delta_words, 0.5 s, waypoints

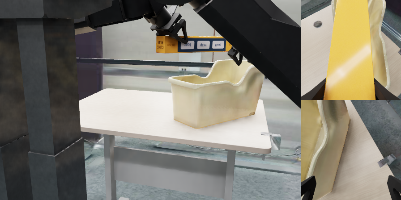R 308 128 877, 23 74 63, 71 31 -63, 89. L 98 51 995, 61 67 42, 57 0 -82, 48. Camera 342, 0 25 97, 100 0 0

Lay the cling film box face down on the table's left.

R tipaway 0 open 1 L left 120 down 23 away 53 ccw 15 close 44
